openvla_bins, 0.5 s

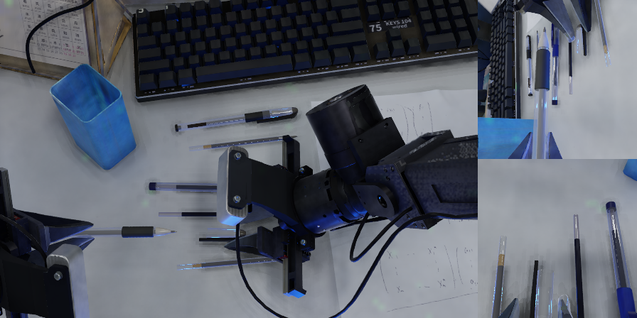R -2 79 773, -75 32 57, 2 -86 51, 27. L -153 73 689, 69 -25 68, 2 95 33, 10. Camera 715, -6 -52 -85

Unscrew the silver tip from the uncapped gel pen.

124 121 108 126 130 127 80 127 128 129 128 127 127 0
